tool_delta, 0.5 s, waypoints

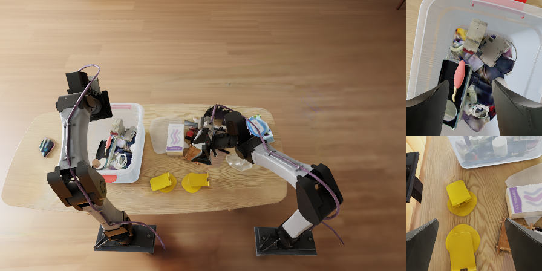R -31 758 408, -96 28 2, 5 13 99, 81. L -399 716 541, -15 79 59, 97 0 24, 53. Camera 961, 0 85 53, 100 0 0

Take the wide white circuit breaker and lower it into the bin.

R500500500500500500501 L502500498500501500499
